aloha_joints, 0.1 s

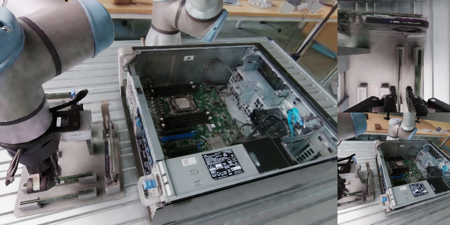R joints 41 -64 98 -127 -91 43, 505 -382 65, 0 1 -100, 100 -5 0, 19. Camera 724 -273 496, -59 30 -75, 29 95 15
[0.712, -1.110, 1.705, -2.221, -1.587, 0.753, 0.21]

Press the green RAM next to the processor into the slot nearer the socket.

[0.717, -1.075, 1.731, -2.282, -1.588, 0.757, 0.21]
